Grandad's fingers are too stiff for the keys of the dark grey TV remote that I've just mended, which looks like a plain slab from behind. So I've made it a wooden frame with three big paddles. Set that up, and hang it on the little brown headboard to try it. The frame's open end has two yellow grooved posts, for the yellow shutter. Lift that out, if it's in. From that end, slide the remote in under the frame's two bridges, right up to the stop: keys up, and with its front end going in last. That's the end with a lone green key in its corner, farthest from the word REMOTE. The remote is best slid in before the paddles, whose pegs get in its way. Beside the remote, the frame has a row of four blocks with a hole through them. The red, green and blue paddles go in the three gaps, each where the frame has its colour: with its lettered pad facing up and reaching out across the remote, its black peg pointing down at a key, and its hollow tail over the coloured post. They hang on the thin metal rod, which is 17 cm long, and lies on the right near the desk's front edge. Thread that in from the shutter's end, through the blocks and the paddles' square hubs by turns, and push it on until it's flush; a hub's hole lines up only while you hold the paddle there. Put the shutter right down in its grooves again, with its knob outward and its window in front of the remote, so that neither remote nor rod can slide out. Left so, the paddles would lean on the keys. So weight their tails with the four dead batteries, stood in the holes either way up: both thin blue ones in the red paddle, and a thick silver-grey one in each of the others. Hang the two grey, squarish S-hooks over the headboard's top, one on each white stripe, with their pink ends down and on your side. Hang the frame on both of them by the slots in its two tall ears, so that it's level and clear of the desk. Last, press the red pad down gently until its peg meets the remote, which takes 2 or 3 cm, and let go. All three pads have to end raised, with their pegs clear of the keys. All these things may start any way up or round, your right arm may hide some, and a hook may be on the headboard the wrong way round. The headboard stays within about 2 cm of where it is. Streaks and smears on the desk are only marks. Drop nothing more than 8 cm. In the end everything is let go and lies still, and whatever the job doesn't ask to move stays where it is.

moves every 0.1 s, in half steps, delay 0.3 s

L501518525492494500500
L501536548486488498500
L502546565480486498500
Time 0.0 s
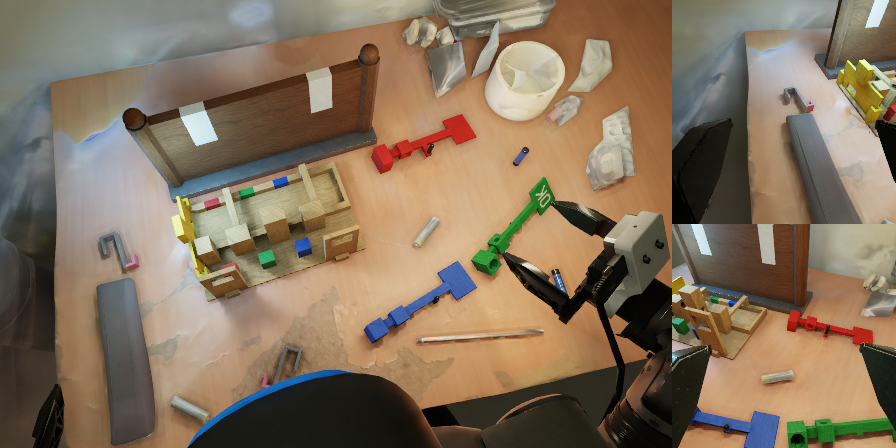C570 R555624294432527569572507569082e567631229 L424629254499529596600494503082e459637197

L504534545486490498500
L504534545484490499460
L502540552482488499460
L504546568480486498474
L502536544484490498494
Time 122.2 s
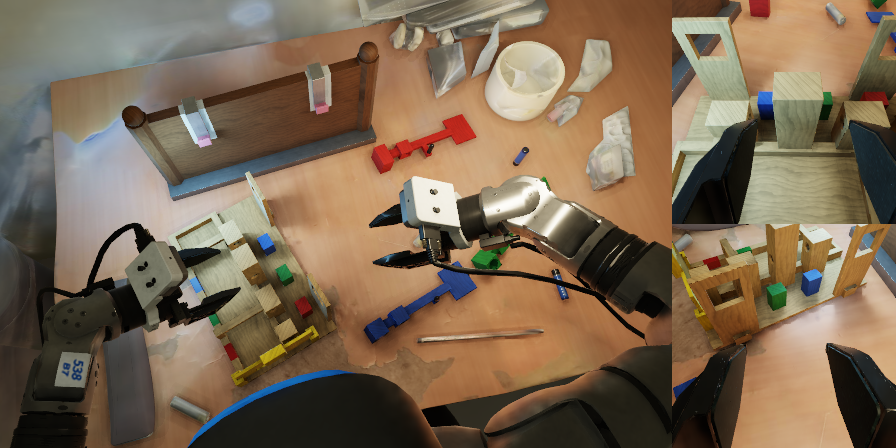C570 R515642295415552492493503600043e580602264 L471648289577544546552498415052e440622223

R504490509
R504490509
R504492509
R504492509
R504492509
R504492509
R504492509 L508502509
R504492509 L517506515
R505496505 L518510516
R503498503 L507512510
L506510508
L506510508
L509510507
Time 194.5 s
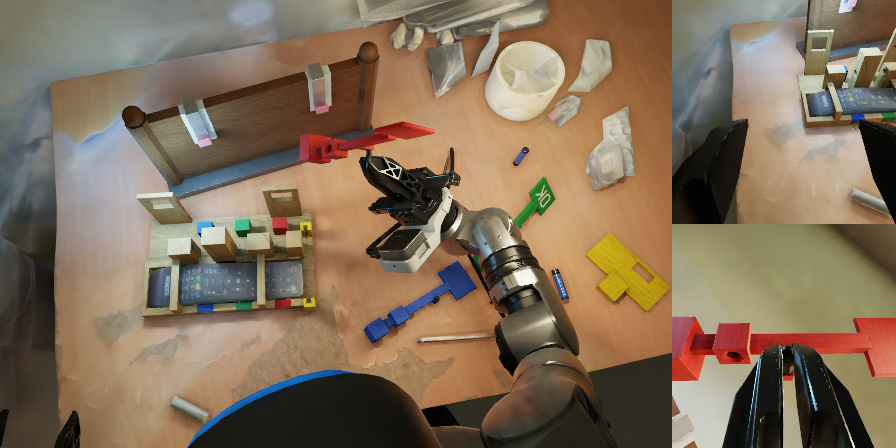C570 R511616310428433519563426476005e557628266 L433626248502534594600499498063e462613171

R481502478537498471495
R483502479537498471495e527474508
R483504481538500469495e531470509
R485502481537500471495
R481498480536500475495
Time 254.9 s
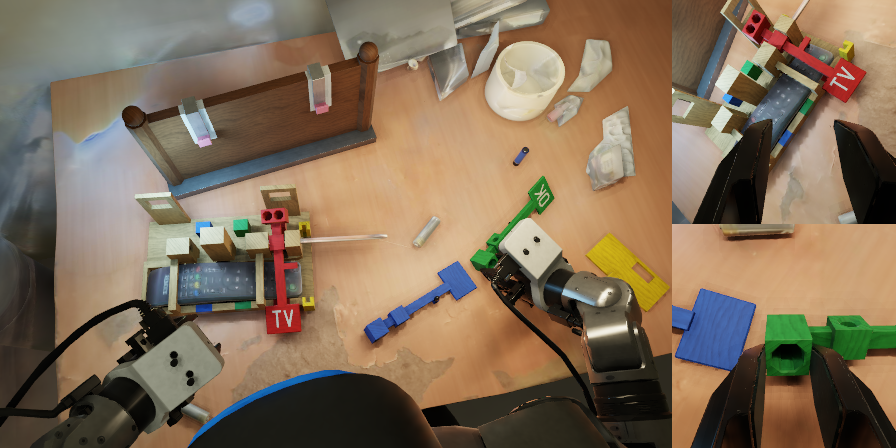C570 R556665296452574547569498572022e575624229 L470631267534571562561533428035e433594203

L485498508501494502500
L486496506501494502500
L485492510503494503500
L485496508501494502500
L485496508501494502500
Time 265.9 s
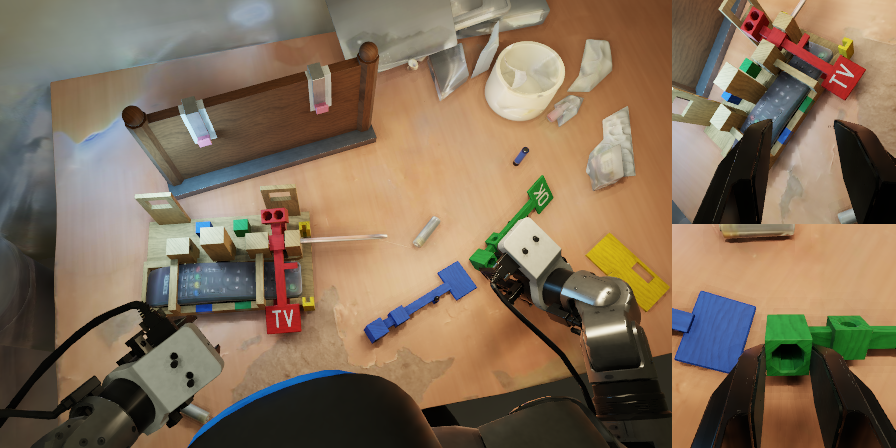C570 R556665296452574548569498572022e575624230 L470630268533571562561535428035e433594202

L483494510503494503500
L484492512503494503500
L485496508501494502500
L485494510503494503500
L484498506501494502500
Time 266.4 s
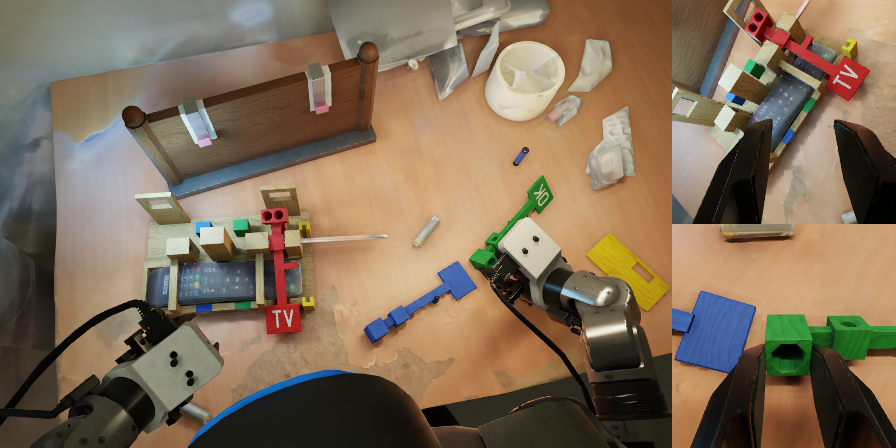C570 R556665296452574548569498572022e575624230 L470631268533571562561535429035e433593202

L483496508501494502500
L485490510503494503500
L485490510503494503500
L483496508501494502500
L483498508501494502500
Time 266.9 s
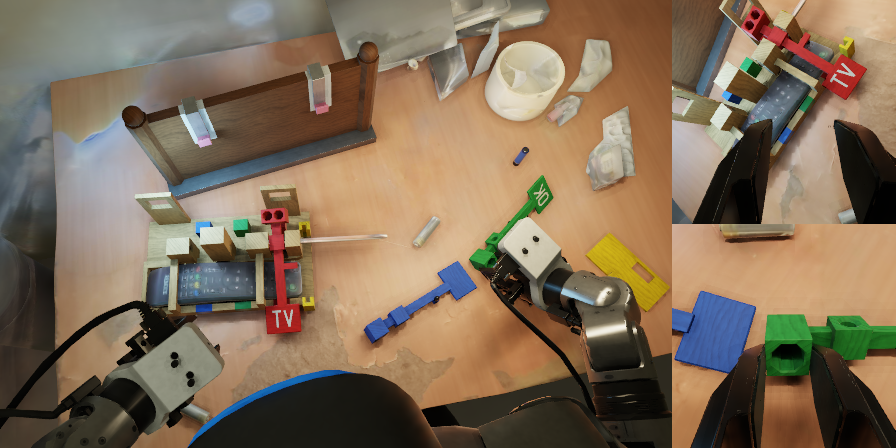C570 R556665296452574548569498572022e575624230 L470630268533571563561535429035e433593202

L485494510503494503500
L484492512505494504500
L483494510503494503500
L483496508501494502500
L484490512503494503500
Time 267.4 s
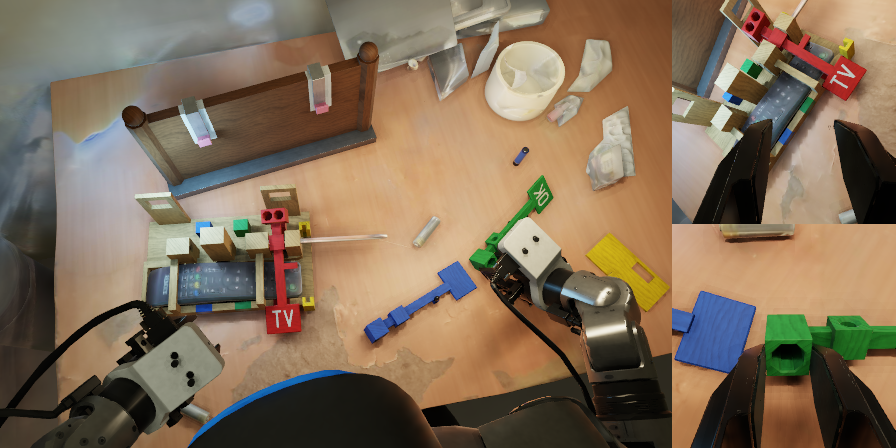C570 R556665296452574548569498572022e575624230 L470630268533571563561535429035e433593202

L484490512505494504500
L483496508501494502500
L483498508501494502500
L484490512505494504500
L482492512503494503500
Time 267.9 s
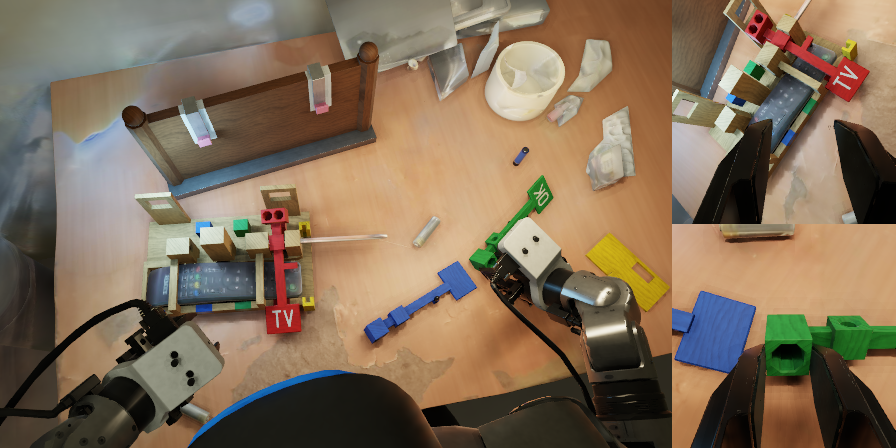C570 R556665296452574548569498572022e575624230 L470631267533571562561534429035e433593203

L483494510503494503500
L485494510503494503500
L482492512503494503500
L482492512503494503500
L483496508501494502500
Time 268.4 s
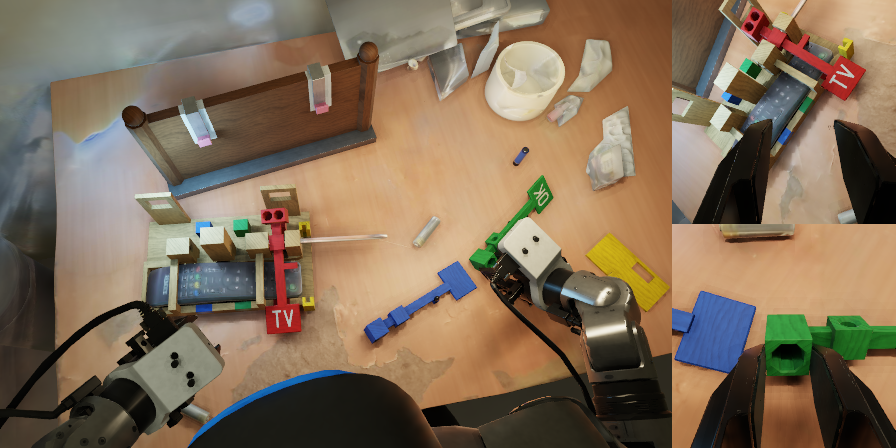C570 R556665296452574548569498572022e575624230 L470631267533571562561534428035e433593202

L483494510503494503500
L482492512503494503500
L482492512505494504500
L482492512505494505500
L454482516507482496500
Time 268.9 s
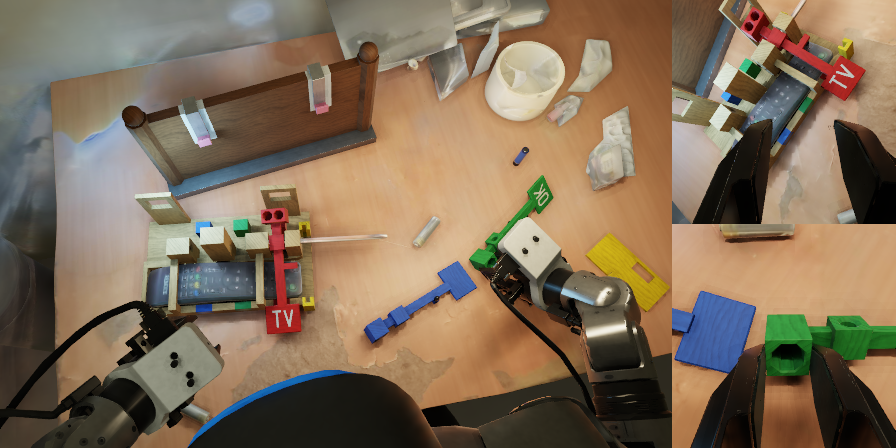C570 R556665296452574548569498572022e575624230 L470631267533571562561534428035e433594202

L426472520514472487500
L426464527517474490500
L417444537526474497500
L409458526517470492500
L424470518513472491500
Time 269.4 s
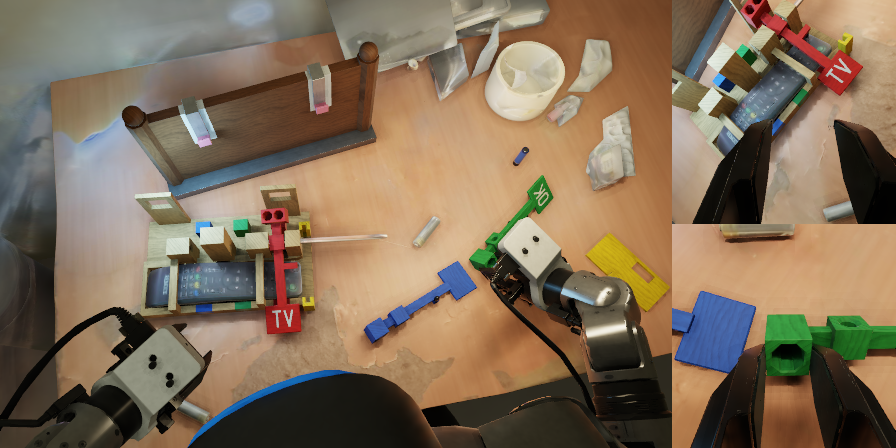C570 R556665296452574548569498572022e575624230 L466631267535568564569527433035e434597198

L424472510513472491500
L420474502515468485500
L411476491516462482500
L416478480516462482500e530528461
L427486463516462482500
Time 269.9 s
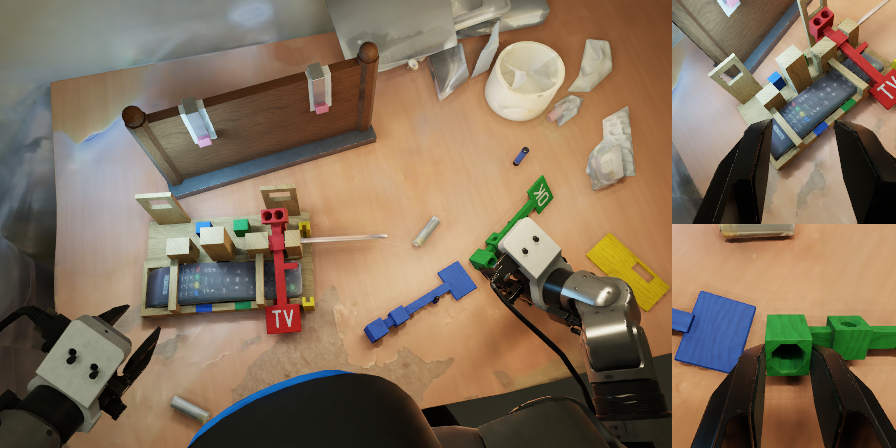C570 R556665296452574548569498572022e575624230 L453625270529558576582526449035e437606193

L437490451518462480500
L448494442518464482500
L458496444513470489500
L464498450510476493500
L473496470507486498500
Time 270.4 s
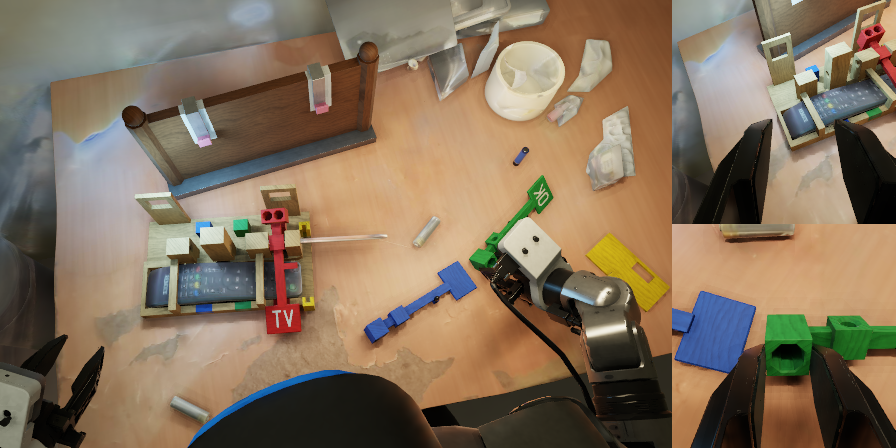C570 R556665296452574548569498572022e575624230 L440625263518545588596511475035e446614183

L477498473504486499500
L477502471501486496500
L478504469501484496500
L480502476501488496500
L481502478501490496500
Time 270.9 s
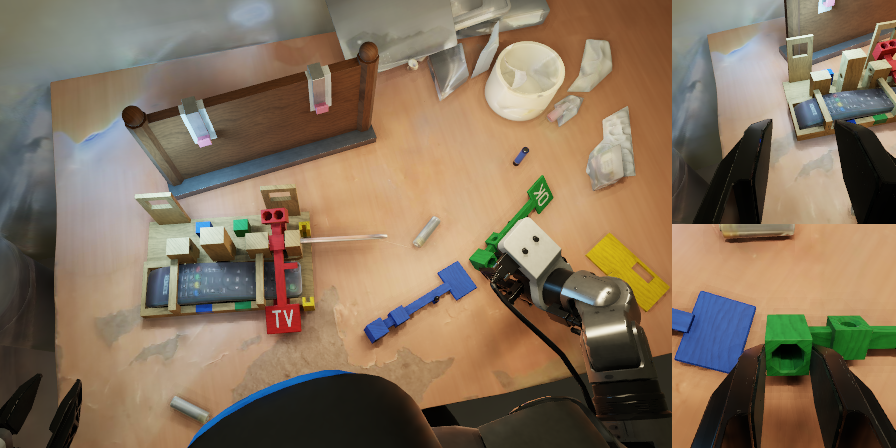C570 R556665296452574548569498572022e575624230 L436625254508537593599504490035e456619177

L481502478501490498500
L482504476501488498500e517488484
L482504476501488498500e517488484
L483502481501490498500
L487500488501494498500
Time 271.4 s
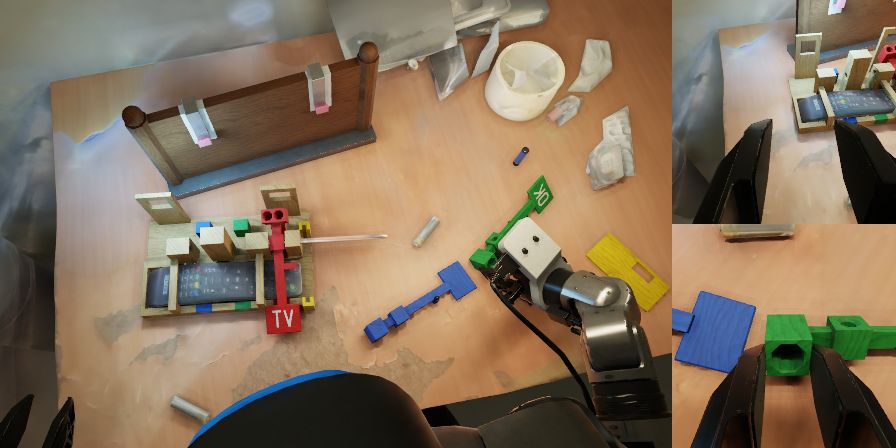C570 R556665296452574548569498572022e575624230 L435626250505534594600500495035e460620175

L488500490
L488500492
L488500492
L490500493
L490500493
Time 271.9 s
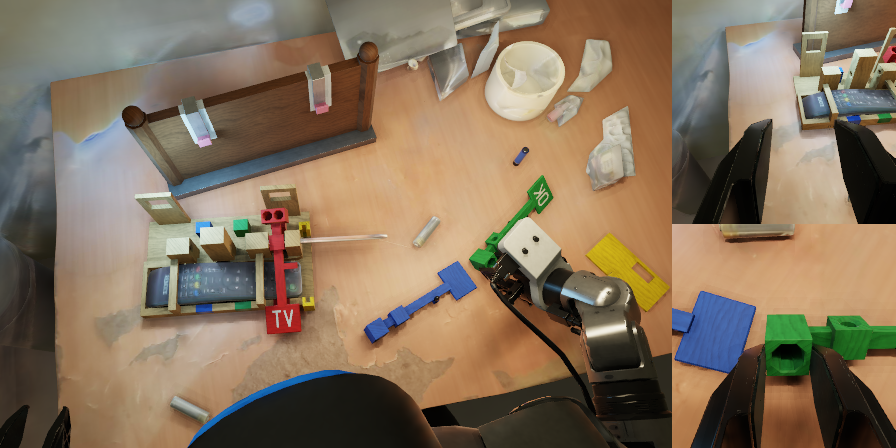C570 R556665296452574548569498572022e575624230 L434626249503533594600499497035e462619173

L490500493
L490500493
L490500493
L490500493
L491500493
L495500496
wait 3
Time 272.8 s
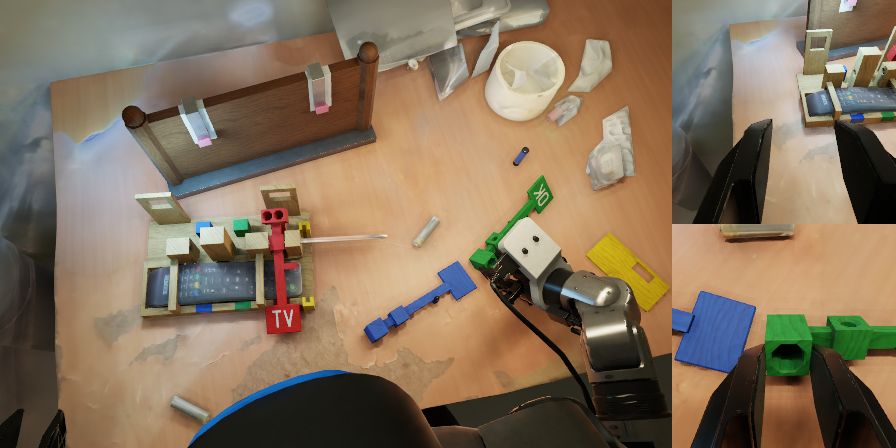C570 R556665296452574548569498572022e575624230 L433626248502534594600499498035e462618173

R498478499
R498458499
R489448503512484495490
R474448509525470493490
R466460509530460490490
R464466510532458488490
R464472509530458488490
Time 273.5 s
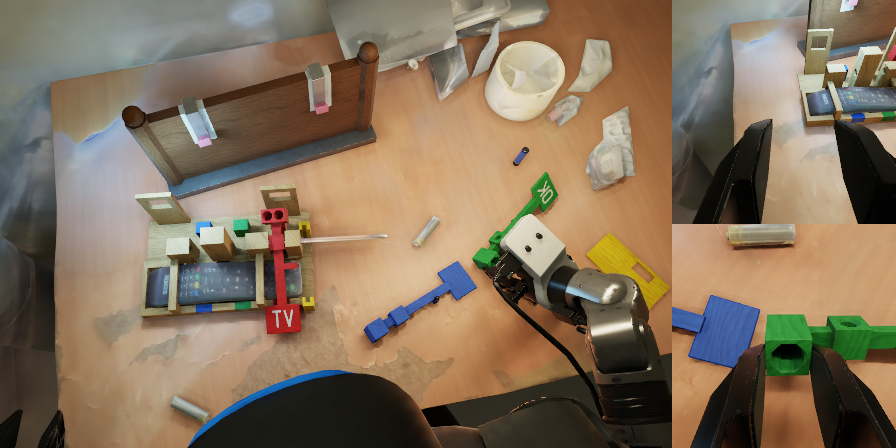C570 R555660295452574547565495576022e576622229 L433626248502534594600499499035e462618173

R463476506530458488490
R465478505531458486490
R465480505529458485490
R465478505529458485490
R465478505529458485490
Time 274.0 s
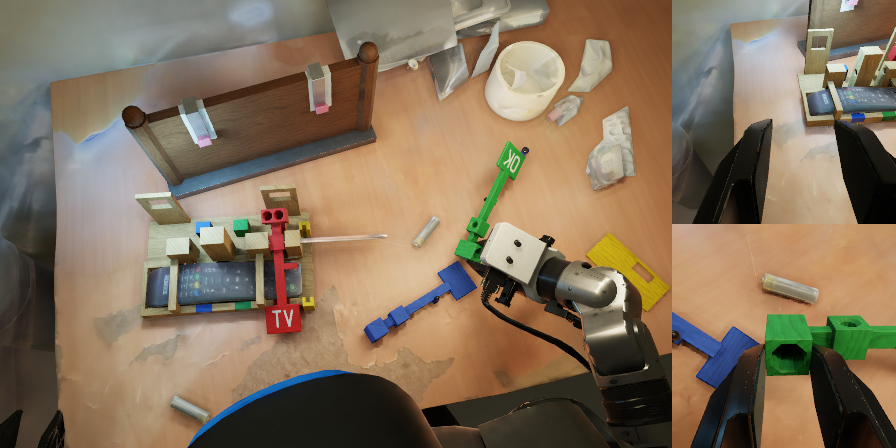C570 R547655297444568546540473588022e578621230 L433626248502534594600499499035e462618173

R465478505531458486490
R465478505531458486490
R465480505531460486490
R465478505529460485490
R466480503530460483490
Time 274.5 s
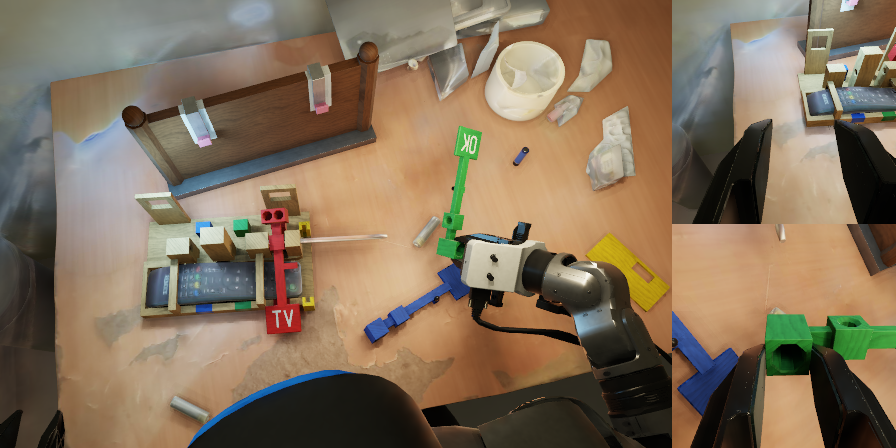C570 R541653297439567543513455588022e579620233 L433626248502534594600499499035e462618173

R466480503530460483490
R466480503530462483490
R466480503532462484490
R466480503532462482490
R466478503532462482490
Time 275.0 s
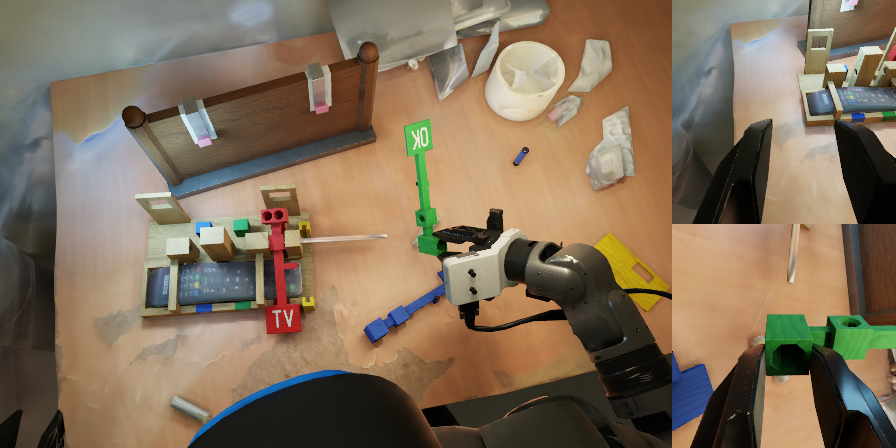C570 R535650298436567538482438577022e580619238 L433626248502534594600499499035e462618173

R466478501531462480490
R466478501531462480490
R466480501531464480490e494502529
R466480501531464480490e491504531
R466482501531466478490
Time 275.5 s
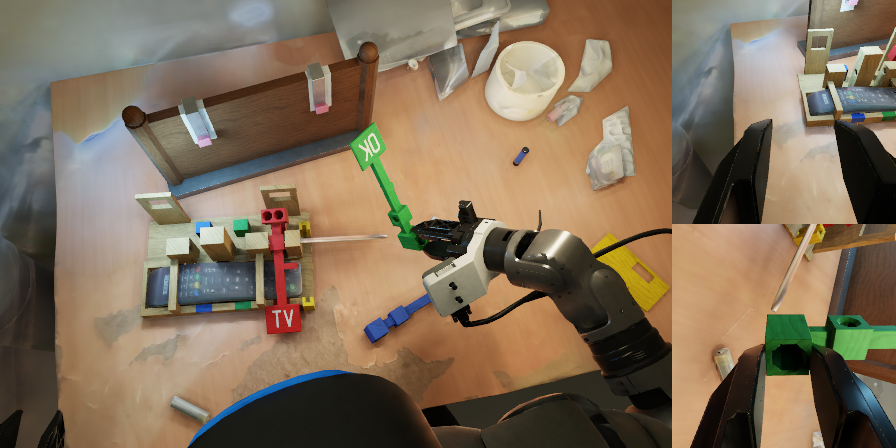C570 R528647299436568535452429551022e580618244 L433626248502534594600499499035e462618173

R469482499532466476490
R469482499532466476490
R468482501530466475490
R468484501530468475490
R471486500532470474490
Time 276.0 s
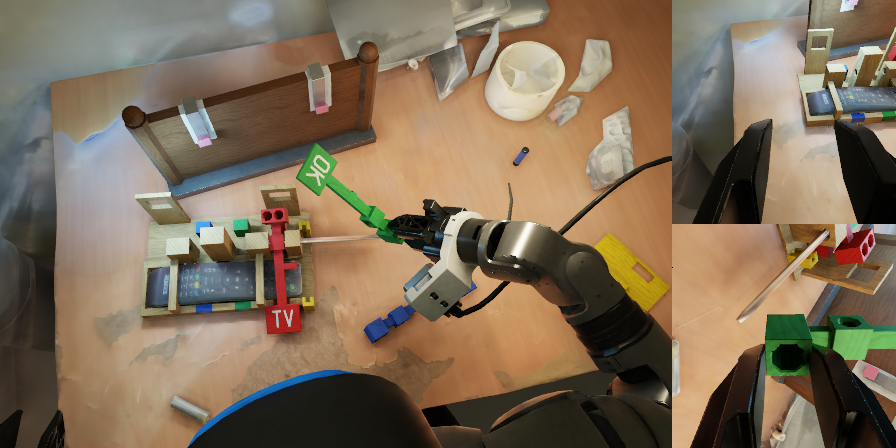C570 R521644300439571536432430521022e579618251 L433626248502534594600499499035e462618173

R471486500532470474490
R472484503533470472490
R472484503533472472490
R472484503533474472490
R472484503533474472490
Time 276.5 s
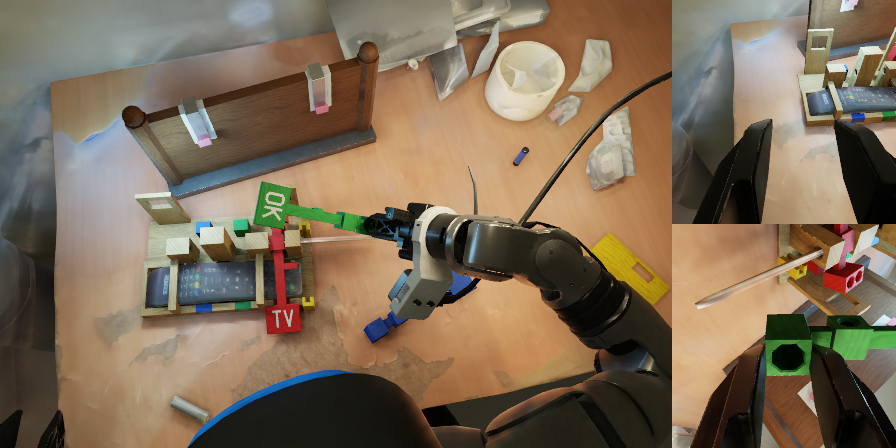C570 R514641301444573539418443489022e576617260 L433626248502534594600499499035e462618173

R474486503533474470490
R485490502523484479490
R487492502522486481490
R486490504521486483490
R482486505524484482490
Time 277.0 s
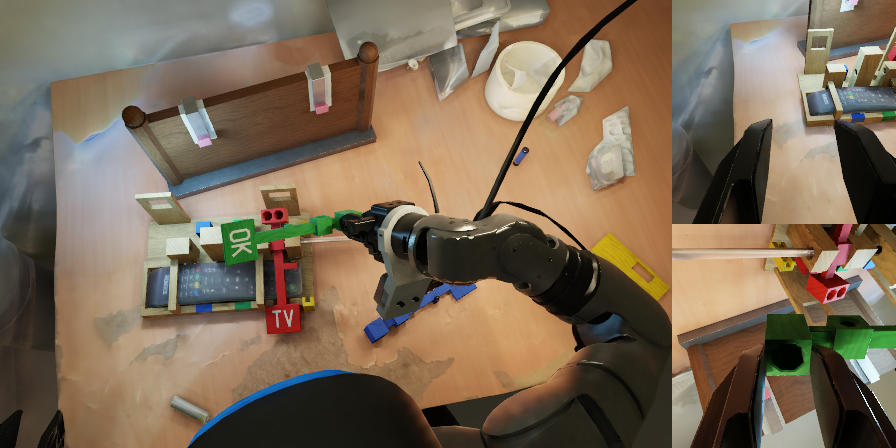C570 R507638301450574545414464464022e572615268 L433626248502534594600499499035e462618173

R491490504516490488490
R491490504513492489490
R493488504513492491490
R488486505515490490490
R490488506515490490490
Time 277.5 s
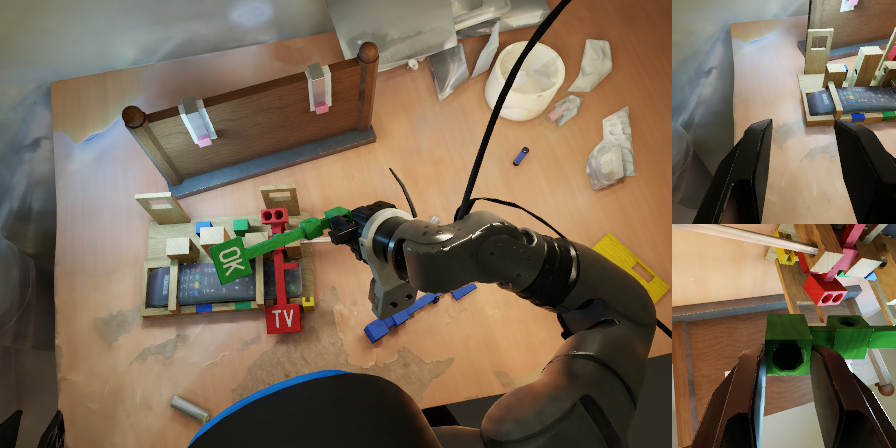C570 R505637302454574550414477454022e568615272 L433626248502534594600499499035e462618173

R488486505517490490490
R492488506515492492490
R495490505510496494490
R498490506507498498490
R498490506506498500490
